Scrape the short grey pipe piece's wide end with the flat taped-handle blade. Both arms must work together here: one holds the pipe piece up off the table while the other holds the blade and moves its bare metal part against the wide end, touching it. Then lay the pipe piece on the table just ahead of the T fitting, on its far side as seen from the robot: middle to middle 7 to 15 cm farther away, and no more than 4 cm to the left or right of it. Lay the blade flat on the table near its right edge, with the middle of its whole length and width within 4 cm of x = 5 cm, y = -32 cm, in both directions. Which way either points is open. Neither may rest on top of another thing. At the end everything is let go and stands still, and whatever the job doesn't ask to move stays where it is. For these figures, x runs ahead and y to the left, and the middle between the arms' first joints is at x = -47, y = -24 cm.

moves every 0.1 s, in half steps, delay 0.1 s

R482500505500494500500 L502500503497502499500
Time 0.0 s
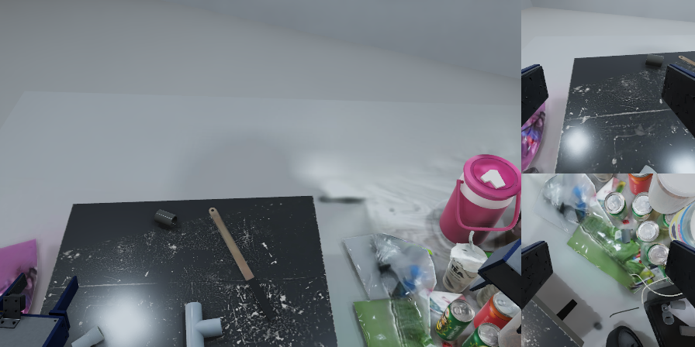C549 R600681334502595531568521430087e580667277 L405680346506536593600501493086e394665204

R465498512499488498500 L505506507493504500500
R427498521498476497500 L508506516487506502500
R398500528497468495500 L511508524481510504500
R382502532497462495500 L514506527479512505500
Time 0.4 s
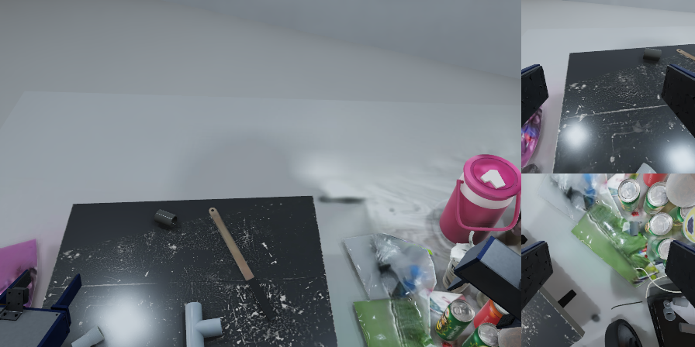C549 R589682336499596528577519439087e577666277 L406681349509543590599501489086e388668211

R376502534498460494500 L512504525479512505500
R373504533498460494500 L513506523475512505500
R373506533498458494500 L514508520473512506500
R374510535498458494500 L512508514471512508500
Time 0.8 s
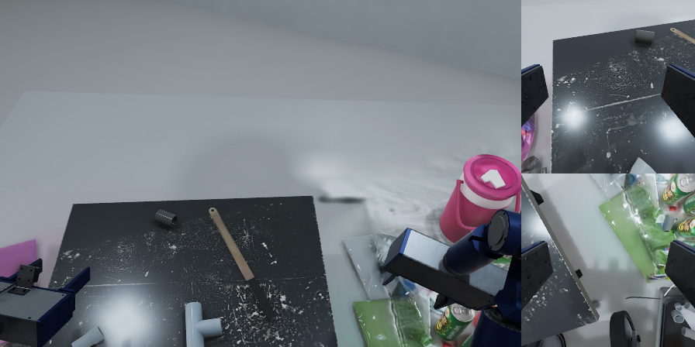C549 R562683343495597525592515463087e567662279 L409682353516559579598501480086e374671233

R374514535497458492500 L510510508470512509500e447480621
R376518534499456491494 L509512499468514510500e454470616
R378520535500456493494 L509516492466514511500
R386526532500456493489 L508520483463518513495
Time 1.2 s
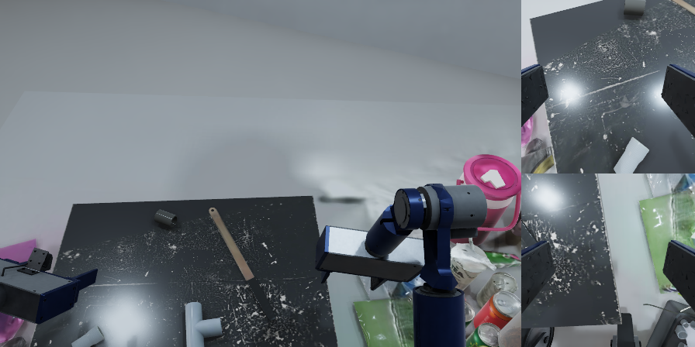C549 R536687350492598520599509493083e559656282 L412684353519576562595501470086e364666258

R389528529500458493490 L506524474461522514495
R400532527501460494488 L503530462460530520489
R409534526501462494491 L505536453460536523491
R419538524501464494489 L502542450461540524488
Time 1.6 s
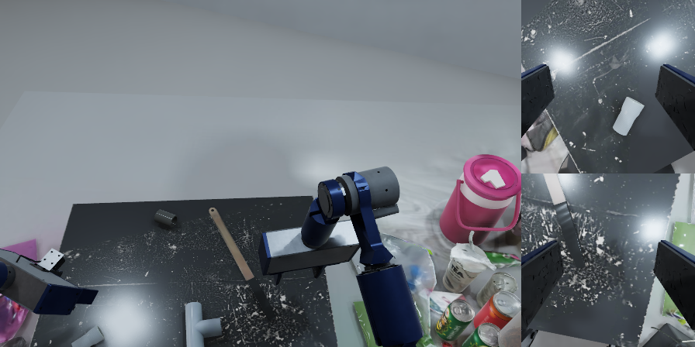C549 R513694356491598517597505523068e552648287 L413690346517593533587501451075e360658277

R427536521503466493491 L499546450464544525491
R440538519502474496490 L499550452473542524489
R448538516502480496493 L500552454477540520491
R465528512502488496494 L501544466486528515493
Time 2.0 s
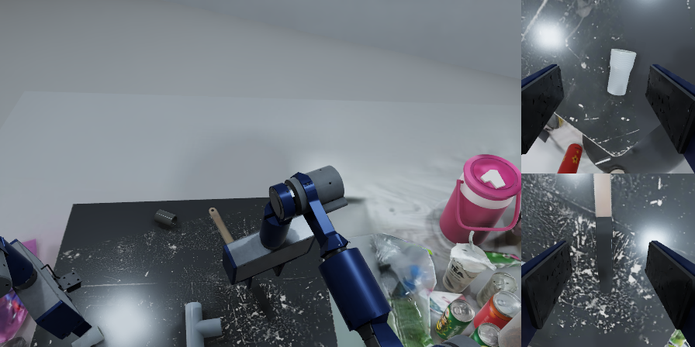C549 R498702359490598515590502544055e547640290 L413699335505600506567501426060e361653288

R480518509 L500532478491514508495
R494508509 L500518490495506503500
R501502504 L501508497
R502500503 L502504499
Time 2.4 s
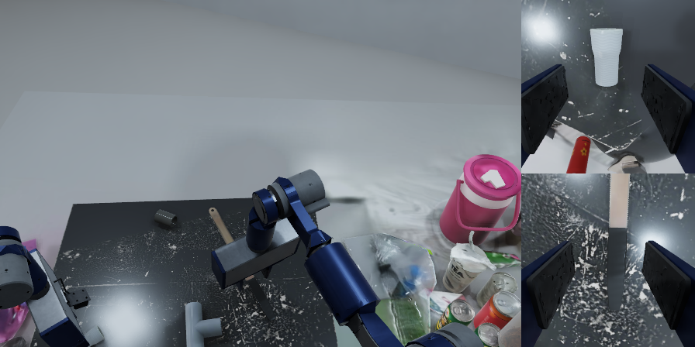C549 R494706360491598515588501548051e545636292 L413704331500600500559500419055e362653289

R502500503 L502504499
R503500505 L503504501
R503502505 L502504499
hold
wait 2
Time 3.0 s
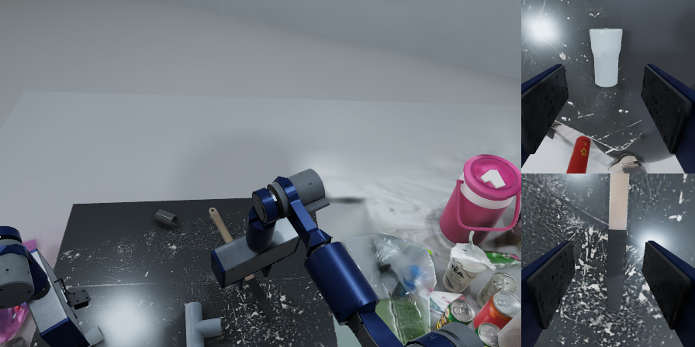C549 R494705360491598516588500548051e545636292 L413704331500600500559500419055e362653289

R502510503501502502500 L500510500
R505518507505502504500 L499520498
R507536507505504504492 L498538497500500500492
R508552509507506503492 L499550498500500500492
R505550504504504502495 L499546498
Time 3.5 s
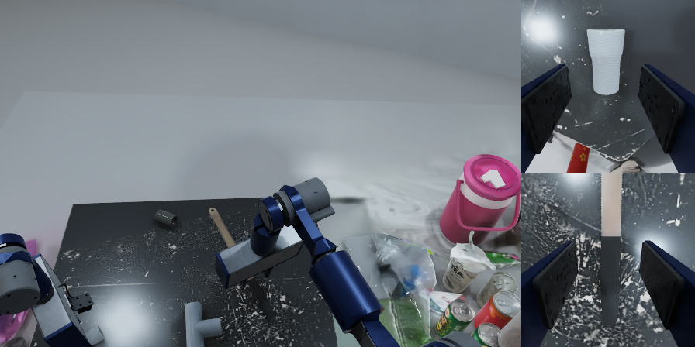C549 R495710363489597520589501546045e546639290 L413710332500600500559500419049e362654287

R503542501 L501540497
R502526499500500500472 L501526497500500500469
R502514499500500500473 L499514498500500500469
R500506500500500500474 L500506500500502500471
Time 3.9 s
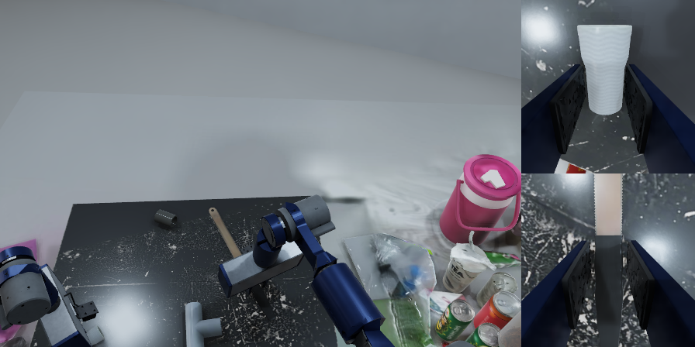C549 R495717363488597521589501545023e547642289 L413717331500600500559500419026e362656284

R500502500500500500480 L500502500500502500476
R500502500500500500481 L502504496500500500477
R500502500500500500481 L502500499500500500477
hold
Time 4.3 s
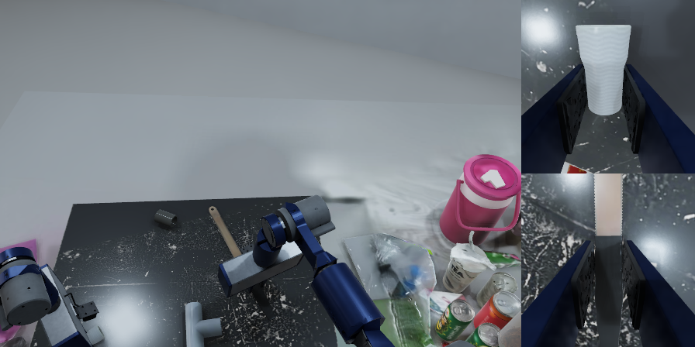C549 R495717363488597521589501545020e547642289 L413717331500600501558501419024e362656284

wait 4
R501490497 L500488500
R501480497 L502474503
R499458491 L518452516
R500440486500498500490 L533436531
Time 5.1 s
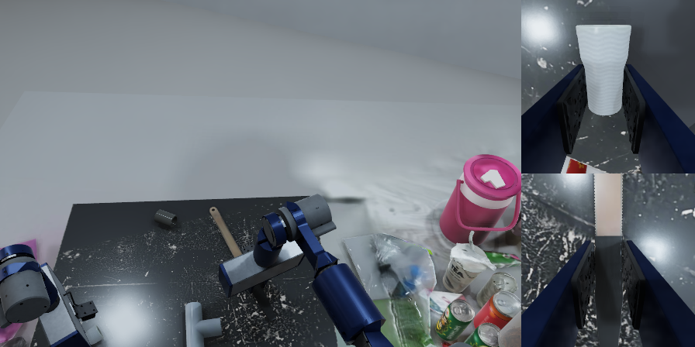C549 R496715362489597521589501545020e547643288 L413714331499600500558500419024e364655287

R497438471500494500490 L559440554
R495442457500492500490 L576450569
R493454440500488500490 L589462577
R493462430500486500490 L592474582502498499490
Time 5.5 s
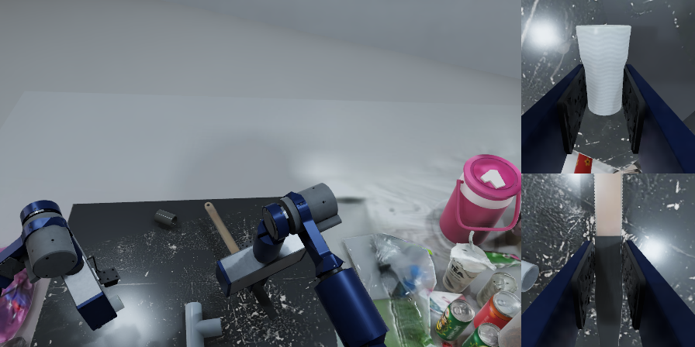C549 R495702355488597521587500549020e547646285 L426703343500600500559500419023e376652300

R492476418500486500490 L588484580
R492484414500486500490 L584490573
R493492430500488500490 L569494559
R495498450500492500490 L559494547
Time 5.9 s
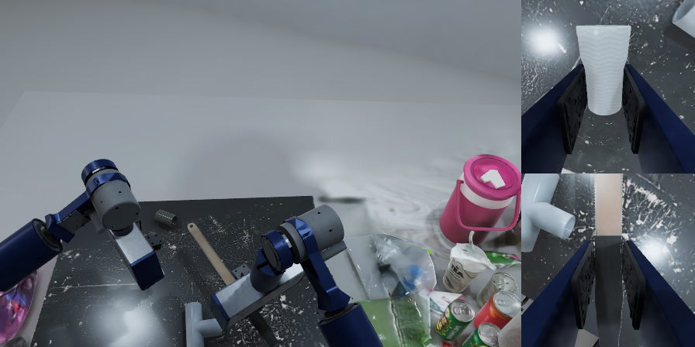C549 R493697339486597519582500557020e547653277 L443700359500600500559500420023e394645312

R498500475 L539496532
R500500493 L525498519
L513500508
L507500503
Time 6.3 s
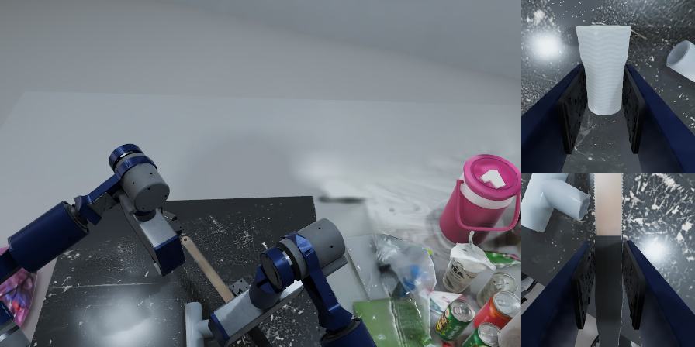C549 R493697333486597519581501559020e548655274 L450700365500600500559500420023e402641316

hold
hold
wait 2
R493502497
R488504496
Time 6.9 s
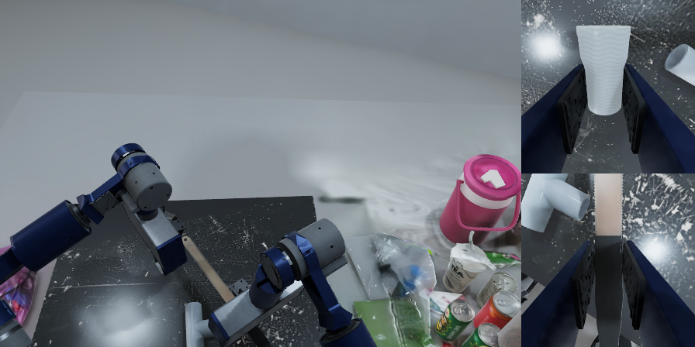C549 R493697333486597519580501559020e548655274 L451700365500600500559500420023e403641316

R484504494
R483506492
R479504502
R479502512
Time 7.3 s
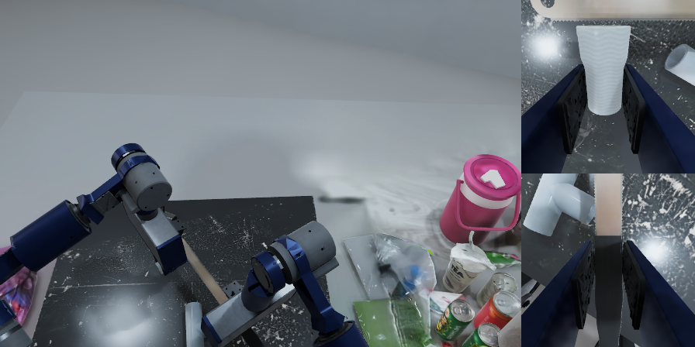C549 R490698333486597519581501559020e546654274 L451700365500600500559500420023e403641316

R474500525
R467498537
R470496537
R474496532
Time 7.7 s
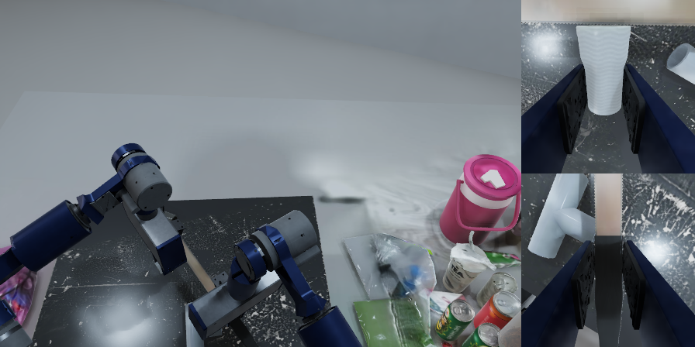C549 R484698338486597519581501558020e543649277 L451700365500600500559500420023e403641316

R488498511
R501498494
R516500474
R528500459
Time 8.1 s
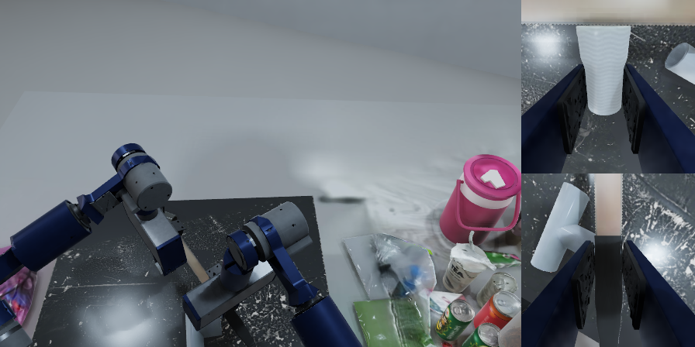C549 R483698340486597520581500558020e542647278 L451700365500600500559500419023e403641316

R528504459
R524502464
R509502484
R493502505
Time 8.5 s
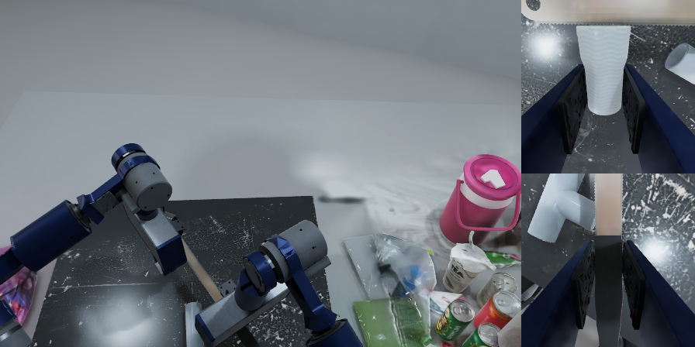C549 R488698333486597519581500558020e545653274 L451700365500600500559500419023e403641316

R480500524
R470498537
R468496539
R474498532
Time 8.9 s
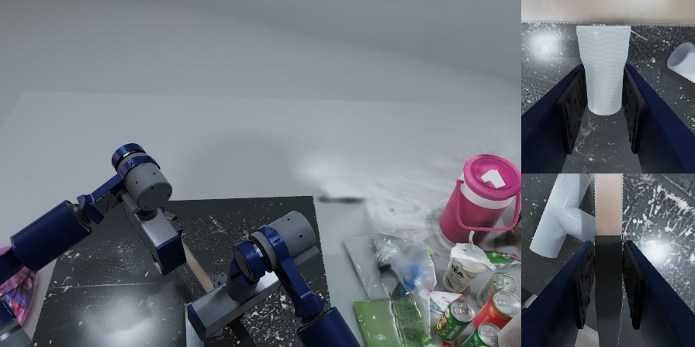C549 R484698338486597519581501558020e542649277 L450700365499600500559500420023e403641316

R489498512
R503498493
R516500474
R526500460
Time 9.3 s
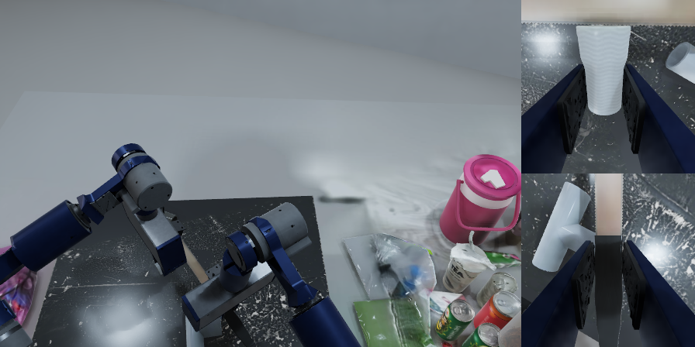C549 R483698340486597520581500558020e541647278 L451700365500600499559500419023e403641316

R528502459
R524502464
R514502478
R507502488
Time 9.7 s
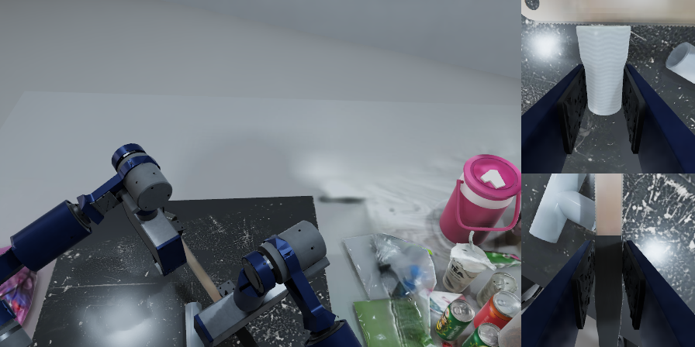C549 R488698333486597519581500558020e545653274 L451700365500600500559500420023e403641316

R501500494
hold
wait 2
R508500504 L500500500
R514500510 L499500498
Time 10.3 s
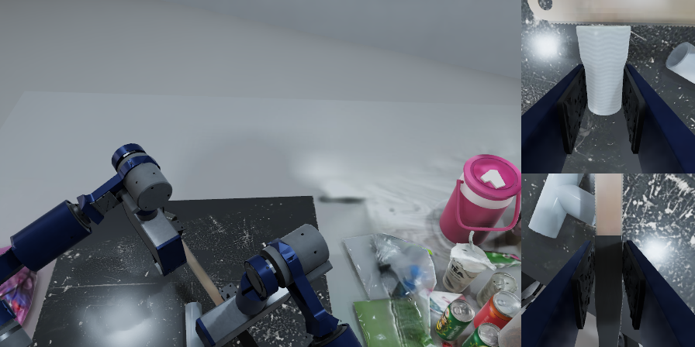C549 R488698332486597519581500558020e546654273 L451700365500600500559500420023e403641316

R531504520500506500490 L509504496
R546508529500514500490 L521508495
R562512535500526500490 L541512496
R572516538500536500490 L555516496
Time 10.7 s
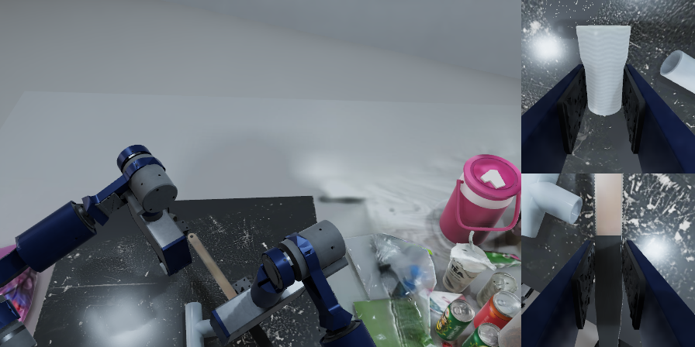C549 R495699336487597520584501554020e548656274 L454701365500600500559500419023e405641316

R576520537500542500490 L560520495
R576520537500544500490 L555524496
R574524537500538500490 L542530498
R574526537500534500490 L530534499
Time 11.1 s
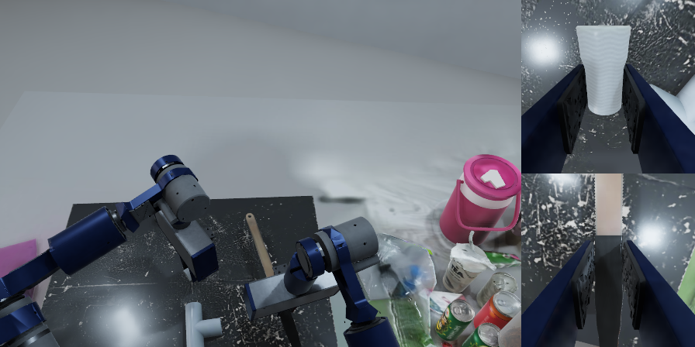C549 R511703344493597523596501527020e552659274 L466706364500600500559500419023e414641315

R559540530500524500490 L516538499
R545550523500514500490 L508538497
R525548512499506498490 L502534496e515516487
R512542507 L502528499e514514488
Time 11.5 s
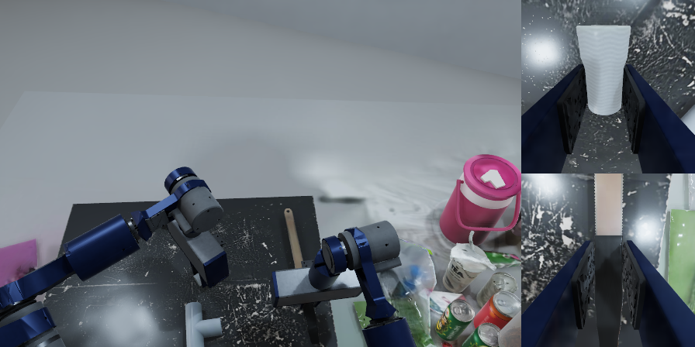C549 R523711350497597524599500513020e556661273 L469713364500600501559501420023e418642314

R504528502 L502520499
R503516501 L499512498
R500508500501502502517 L499506498500500500518
R500504500501502502517 L500504500500500500518
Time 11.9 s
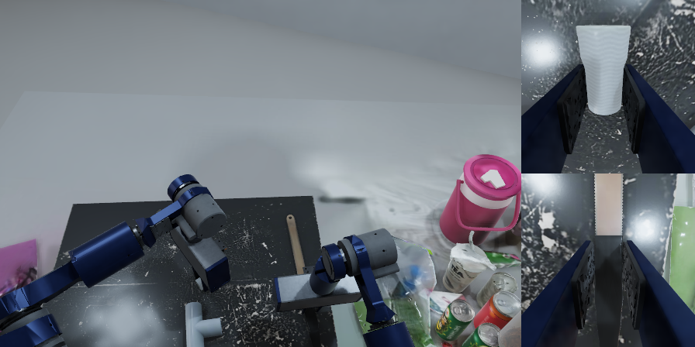C549 R523717350497597523599500513023e558662272 L469717364500600501559500420027e419643313

R500502500500502500515 L500502500498500501514
R500500500500502500506
hold
hold
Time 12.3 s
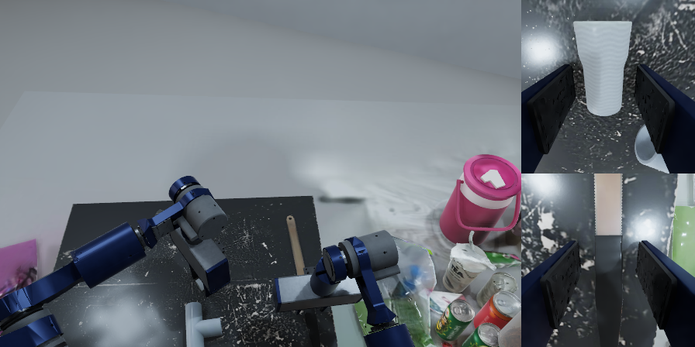C549 R523717350497597524599500512042e558662272 L469718364499600500560500420043e420643313

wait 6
R501488497 L500488500
R501476494 L500476500
R502450489500498500507 L500448500502500499506
R503430483500498500507 L500426500502498499506
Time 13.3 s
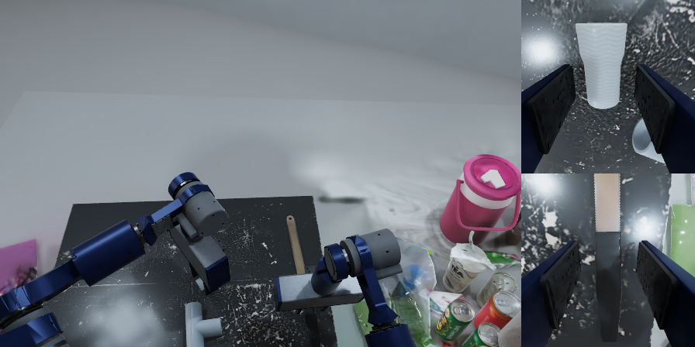C549 R524713349497597523599500511044e557662272 L469714363500600500559500419045e420642313

R502418482500500500518 L498416501500498500516
R501416480500500500516 L499414503500500500515
R500440486500500500511 L501438502500500500510
R500464493500500500506 L501462502500500500505
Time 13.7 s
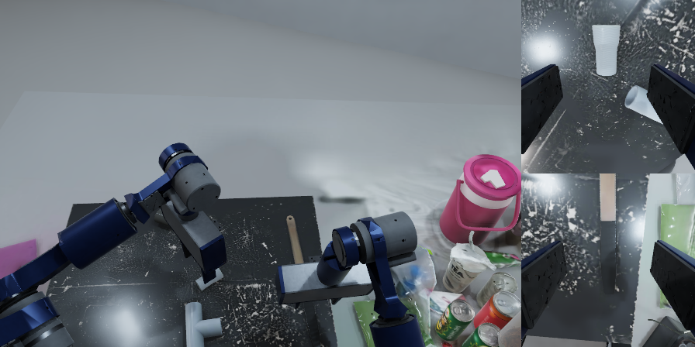C549 R524697345497597523599501511066e555660274 L469697364500600500560500420065e419638316

R501484497 L501482502
R500496500 L500496500
hold
hold
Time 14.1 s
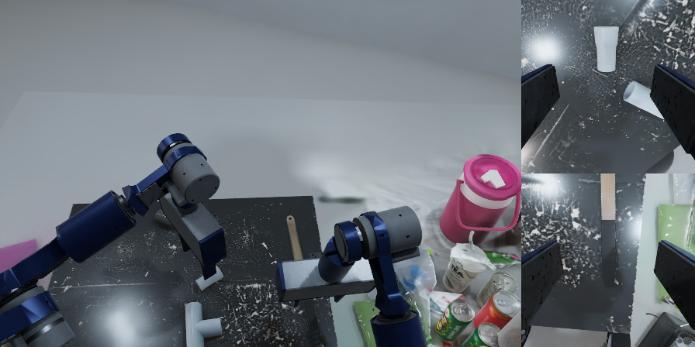C549 R524694344497597523599501511070e555659275 L469694364500600500560500420068e419636317

hold
hold
hold
hold
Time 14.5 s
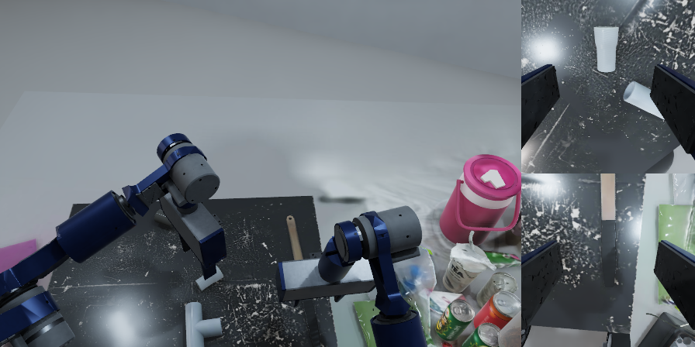C549 R524694344497597523599501511070e555659275 L469694364500600500560500420068e419636317

hold
hold
hold
hold
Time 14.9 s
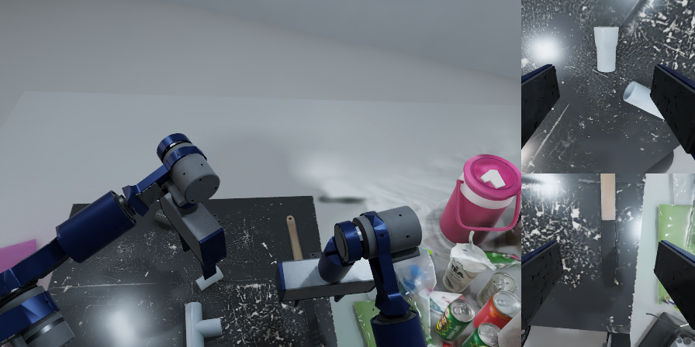C549 R524694344497597523599500511070e555659275 L469694364500600500560500420068e419636317

hold
hold
hold
hold
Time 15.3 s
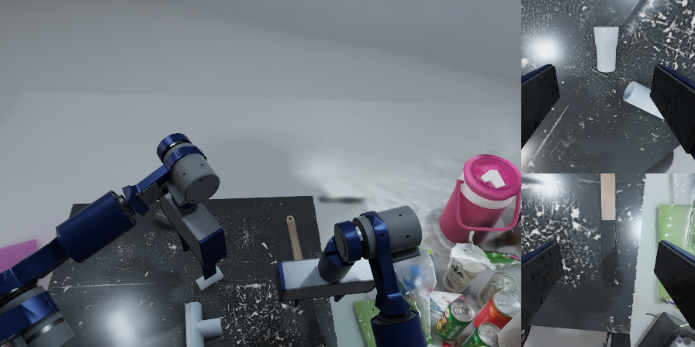C549 R524694344497597523599500511070e555659275 L469694364500600500560500420068e419636317

done
